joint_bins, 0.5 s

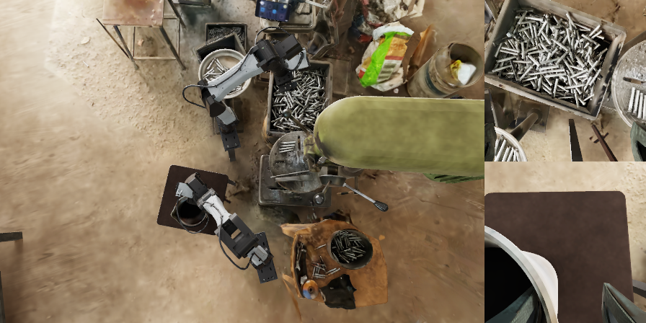R joints 117 115 63 -11 -17 -33, -243 55 335, -46 25 -85, 44 90 3, 47. L joints 13 77 97 -84 5 11, 273 357 641, 45 1 -89, 1 -100 0, 98. Camera -40 -110 1666, 5 18 -98, 96 -26 0

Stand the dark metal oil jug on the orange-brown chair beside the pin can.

128 136 127 138 128 129 103 128 128 128 128 128 128 255
